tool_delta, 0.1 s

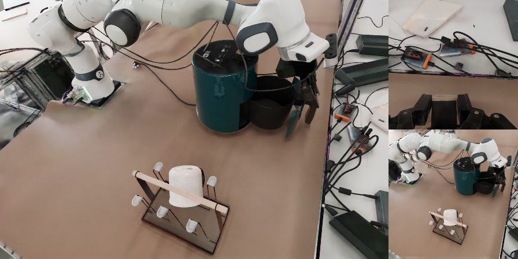R 341 517 539, 46 87 -16, -36 2 -93, 37. Camera 646, -9 75 65, 99 12 0

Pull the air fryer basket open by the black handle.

R504504501498503499463
